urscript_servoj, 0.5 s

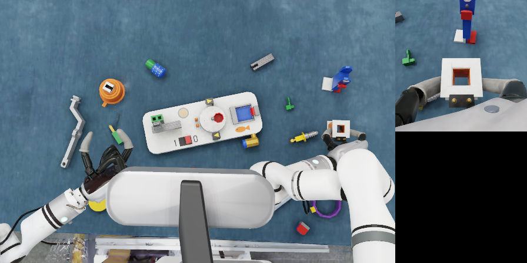R joints 68 -108 16 -80 47 110 18, 363 -318 80, 78 0 -62, -2 -100 -3, 38, tips -2 90 130, -16 123 152, -14 79 81, -30 80 71, -46 83 61. L joints -19 -76 6 -81 126 81 123, 327 247 223, 99 14 -4, 13 -97 -21, 51, tips 2 83 132, 19 130 150, 18 80 82, 34 81 71, 54 79 71. Camera 199 41 1120, 15 0 -99, 1 -100 0
servoj([1.1917, -1.8880, 0.2826, -1.3973, 0.8168, 1.9135, 0.3158]) # right
rq_move(156) # right
set_thumb([-0.002, 0.090, 0.130]) # right
set_index([-0.016, 0.123, 0.152]) # right
set_middle([-0.014, 0.079, 0.081]) # right
set_ring([-0.030, 0.080, 0.071]) # right
set_little([-0.046, 0.083, 0.061]) # right
servoj([-0.3298, -1.3283, 0.1063, -1.4162, 2.1909, 1.4133, 2.1515]) # left
rq_move(118) # left
set_thumb([0.002, 0.083, 0.132]) # left
set_index([0.019, 0.130, 0.150]) # left
set_middle([0.018, 0.080, 0.082]) # left
set_ring([0.034, 0.081, 0.071]) # left
set_little([0.054, 0.079, 0.071]) # left

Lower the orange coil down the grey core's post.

servoj([1.2292, -1.8982, 0.1099, -1.5311, 0.6814, 1.9166, 0.5229]) # right
rq_move(255) # right
servoj([-0.3768, -1.3608, 0.0563, -1.5413, 2.2006, 1.2134, 2.4304]) # left
rq_move(102) # left
set_thumb([0.002, 0.084, 0.132]) # left
set_index([0.020, 0.129, 0.149]) # left
